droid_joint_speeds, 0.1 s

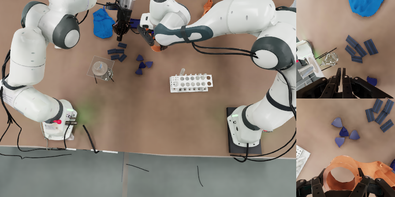R joints 37 25 17 -105 -8 129 -70, 391 -24 149, -2 -1 -100, 80 60 -2, 77. L joints -31 46 -4 -75 -5 79 -79, 429 198 133, -63 25 -74, 50 -60 -63, 7. Camera -185 8 1154, 25 1 -97, 3 -100 -1

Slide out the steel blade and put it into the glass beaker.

[0.00, 0.00, 0.00, 0.00, 0.00, 0.00, 0.00, 0.57, 0.04, -0.74, 0.04, -0.77, -0.21, 0.63, -0.30, 0.92]
